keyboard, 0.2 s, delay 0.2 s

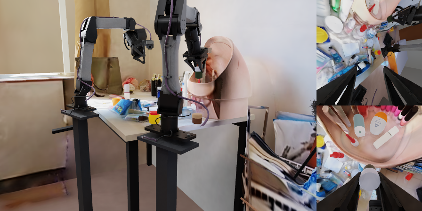R 189 72 1169, 28 91 30, 73 1 -68, 36. L -82 25 1383, 48 70 -53, 5 -62 -78, 56. Camera 305, 0 20 98, 100 0 0

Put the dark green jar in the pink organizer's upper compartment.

R> d20 f11 w17 i1 q3 l1 x15
